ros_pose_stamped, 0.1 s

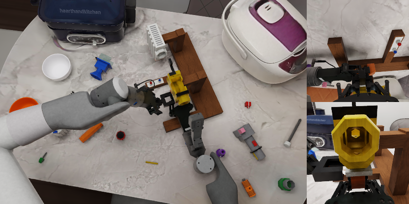R 485 -5 89, 88 48 -1, 48 -88 0, 22. L 437 59 139, 25 -44 -86, 88 48 2, 12. Camera 178 29 949, 30 5 -95, 16 -99 0
right_pose: {position: {x: 0.4846, y: -0.0048, z: 0.0893}, orientation: {x: -0.687, y: -0.176, z: -0.683, w: 0.174}}
right_gripper: {position: 0.0220}
left_pose: {position: {x: 0.4375, y: 0.0585, z: 0.1387}, orientation: {x: 0.495, y: 0.828, z: -0.127, w: 0.229}}
left_gripper: {position: 0.0117}

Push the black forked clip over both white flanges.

right_pose: {position: {x: 0.4846, y: -0.0048, z: 0.0891}, orientation: {x: -0.687, y: -0.176, z: -0.683, w: 0.174}}
right_gripper: {position: 0.0000}
left_pose: {position: {x: 0.4350, y: 0.0567, z: 0.1372}, orientation: {x: 0.496, y: 0.828, z: -0.130, w: 0.227}}
left_gripper: {position: 0.0000}
